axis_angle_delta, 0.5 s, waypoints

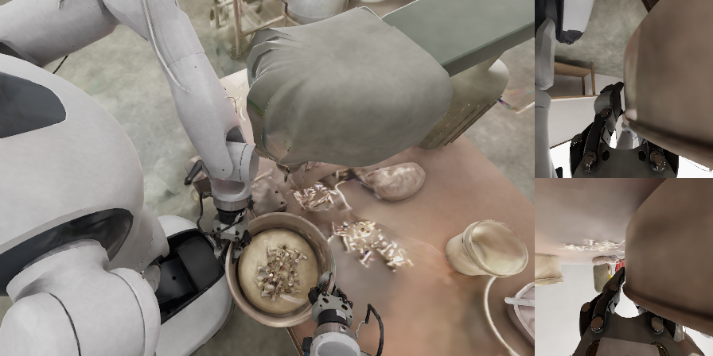R 321 -371 103, 51 48 -71, -59 80 11, 7. L 169 -199 101, -42 -49 -77, 68 -73 10, 6. Camera 175 -337 771, 25 35 -90, 82 -58 0

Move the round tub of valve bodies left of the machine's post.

right position: 0.6 0.0 1.4; rotation: 0.14 -0.99 0.01 1.5; gripper: 0.0
left position: 0.3 -0.4 1.1; rotation: -0.87 0.33 0.36 1.0; gripper: 0.0
